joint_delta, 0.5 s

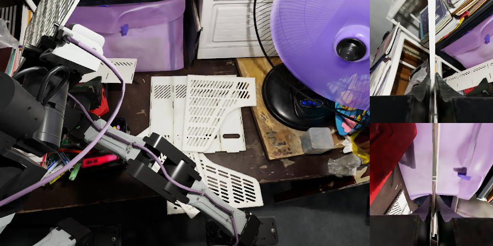R joints 57 140 113 -2 51 -64, 455 185 150, 95 3 -30, 31 -3 95, 5. L joints -33 63 83 -20 -33 45, 327 153 476, 100 0 -1, -1 -70 -71, 5. Camera 29 -64 821, 37 -2 -93, -5 -100 0

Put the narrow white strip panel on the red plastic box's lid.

R496524527436476545510 L500500500500500500495
